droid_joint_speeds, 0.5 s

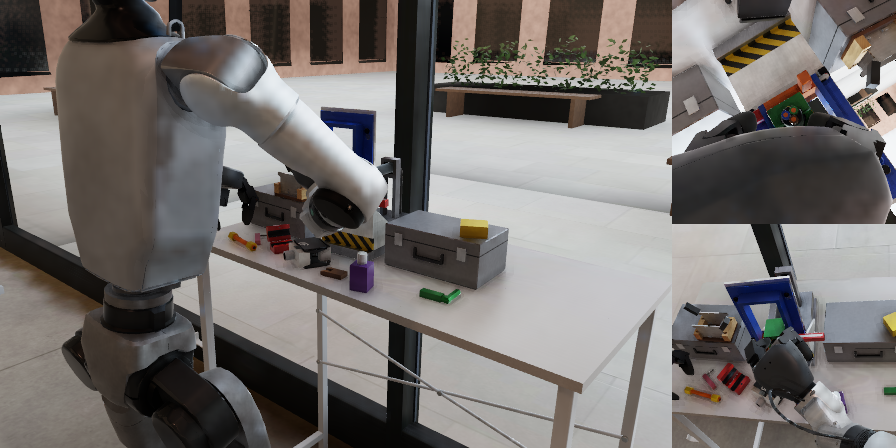R joints -39 -36 76 6 -75 41 -37, 343 -9 149, 81 24 -54, 7 87 49, 45, tips -27 59 130, -28 113 127, -56 47 56. L joints -64 55 -124 36 -40 -11 34, 316 245 37, -5 -25 -97, 98 -22 1, 50, tips 13 48 127, 12 106 132, 44 34 51. Camera -389 -638 381, 72 62 -30, 65 -76 0

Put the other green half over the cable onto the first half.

[0.00, 0.00, 0.00, 0.00, 0.01, -0.01, -0.02, 0.46, 0.000, 0.000, 0.000, 0.000, 0.000, 0.000, 0.000, 0.000, 0.000, 0.08, -0.08, 0.02, 0.12, -0.01, -0.03, 0.00, 0.71, -0.003, 0.018, -0.002, -0.004, -0.017, -0.002, 0.000, 0.000, 0.000]
